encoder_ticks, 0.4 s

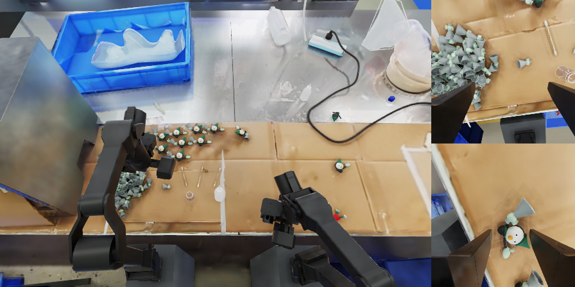R joints 18 60 29 -51 0 -57, 154 -181 26, 13 4 -99, 96 -26 11, 45. L joints 3 89 73 -74 0 13, 265 244 122, -1 0 -100, -18 -98 0, 86. Camera -21 24 833, 48 1 -87, 1 -100 -1
2257,2734,2380,1465,2049,1403,45,2081,3058,2876,1204,2047,2197,86

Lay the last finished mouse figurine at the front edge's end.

2255,2850,2541,1423,2048,1457,45,2081,3058,2876,1204,2047,2197,86
